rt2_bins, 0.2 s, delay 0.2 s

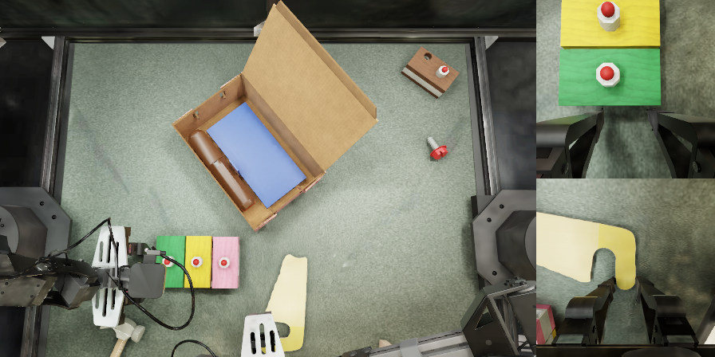R -182 6 12, 0 2 -100, -99 -10 0, 24. L -46 218 25, 0 -38 -92, -100 0 0, 42. Camera -1 2 712, 18 1 -98, 1 -100 0

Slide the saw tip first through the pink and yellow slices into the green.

0 142 111 131 127 128 147 255 128 127 129 127 128 128 70
